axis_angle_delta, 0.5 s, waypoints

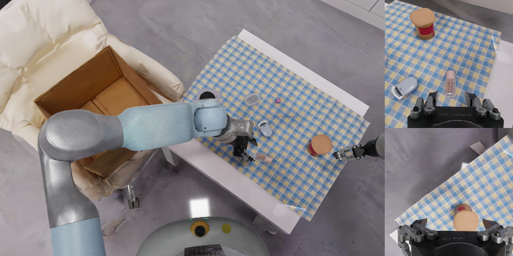R 324 -474 150, 17 2 -99, -18 98 -1, 103. L 363 -208 63, -20 -54 -82, -94 34 0, 51. Camera 171 18 1075, 28 -3 -96, -10 -99 0

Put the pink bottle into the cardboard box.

right position: 0.0 0.0 0.0
left position: -1.1 -3.3 -4.6; rotation: -0.36 -0.02 -0.93 1.4; gripper: 5.1
